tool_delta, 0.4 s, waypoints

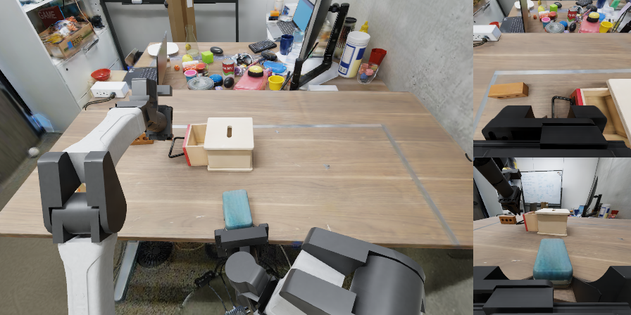R 0 611 307, -12 15 98, 99 -1 13, 70. L -231 532 588, 2 71 71, 100 0 -3, 20. Camera 621, -1 73 69, 100 1 0

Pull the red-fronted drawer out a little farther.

R500500500500500500459 L464502544502496497506
